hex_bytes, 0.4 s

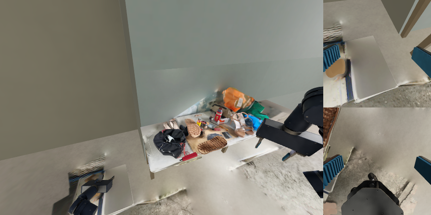R 504 442 326, 12 98 12, 72 0 -69, 92. L -414 894 426, 0 68 74, 100 -3 2, 91. Base. Camera 758, 0 53 85, 100 0 0

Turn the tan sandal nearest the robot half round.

8008008008008008000168008008008008008000188E478C85B
